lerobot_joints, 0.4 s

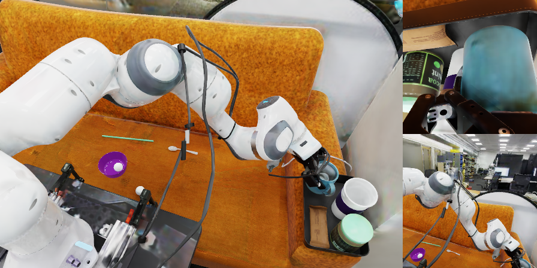R joints -11 85 -44 -82 4 170 76, 476 -615 255, -9 -70 -71, 99 -11 -2, 81. Camera -74 -383 1065, 57 20 -79, 33 -94 0
{"j1.pos": -10.9, "j2.pos": 85.0, "j3.pos": -44.3, "j4.pos": -81.6, "j5.pos": 4.5, "j6.pos": 170.2, "j7.pos": 76.2, "grip.pos": 92}

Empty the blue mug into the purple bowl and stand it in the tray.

{"j1.pos": -12.9, "j2.pos": 89.0, "j3.pos": -44.5, "j4.pos": -76.2, "j5.pos": 4.3, "j6.pos": 169.8, "j7.pos": 78.0, "grip.pos": 47}
